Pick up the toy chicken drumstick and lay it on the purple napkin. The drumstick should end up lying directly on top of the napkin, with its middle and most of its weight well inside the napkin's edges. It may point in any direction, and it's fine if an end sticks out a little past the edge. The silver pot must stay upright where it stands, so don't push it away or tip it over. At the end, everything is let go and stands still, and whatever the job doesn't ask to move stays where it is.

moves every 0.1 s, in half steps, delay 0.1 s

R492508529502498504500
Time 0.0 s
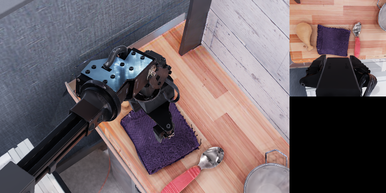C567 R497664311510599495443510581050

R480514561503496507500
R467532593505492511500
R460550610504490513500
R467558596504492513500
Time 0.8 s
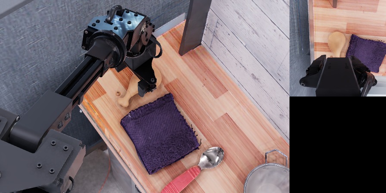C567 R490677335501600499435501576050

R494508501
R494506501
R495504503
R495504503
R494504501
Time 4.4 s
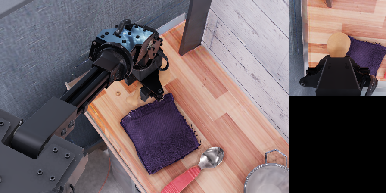C567 R494679328501600501434500575029

R532526414496506502490
R517546447
R507546472
R497536488
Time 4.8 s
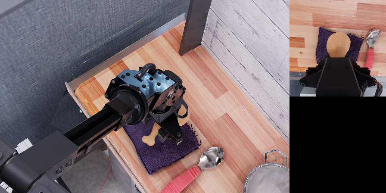C567 R500682315501600501436500576029

R494526492
R496516495
R496510495
R496506495
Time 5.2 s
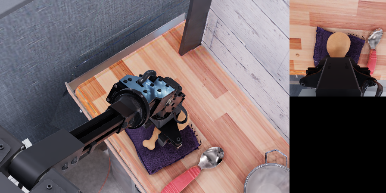C567 R500685314501600501436500577029

R496506495
R496506495
R496506495
R498504496
hold
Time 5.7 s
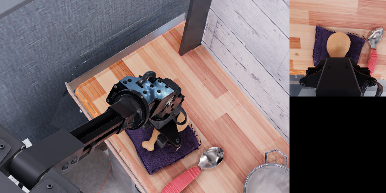C567 R499685314501600500436500577029

hold
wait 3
R500500500500500500522
R500500500500500500522
R500500500500500500519
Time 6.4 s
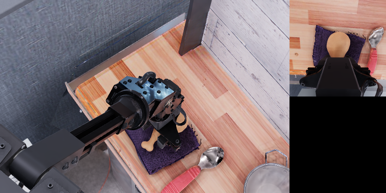C567 R499686313501600500436500577039

hold
hold
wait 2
R502474504
R504448505
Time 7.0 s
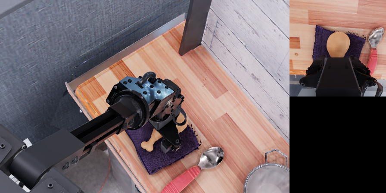C567 R499686313500600499436500577050

R505422502
R509404505
R508416503
R508430503
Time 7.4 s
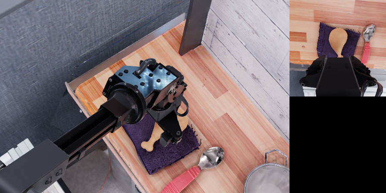C567 R499674313498600498435500576050

R504458500
R504480500
R504492498
R504492498
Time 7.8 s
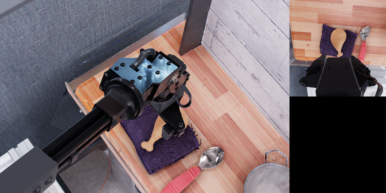C567 R499668313498600499435500576050

R504492498
R504492498
R501492497
R500494500
hold
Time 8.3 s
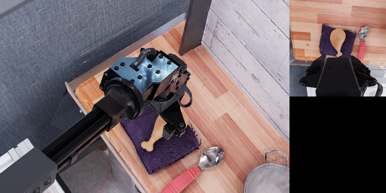C567 R499667313499600499435500576050

hold
hold
hold
hold
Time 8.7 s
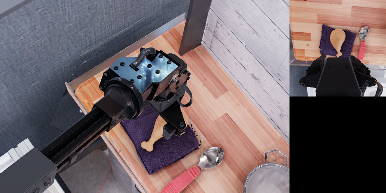C567 R499667313499600499435500576050

hold
hold
hold
hold
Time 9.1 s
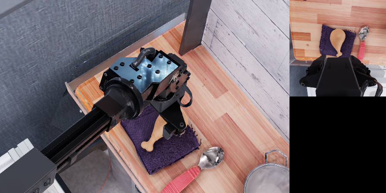C567 R499667313499600499435500576050

hold
hold
hold
hold
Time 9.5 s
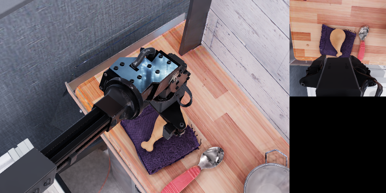C567 R499667313499600499435500576050

done
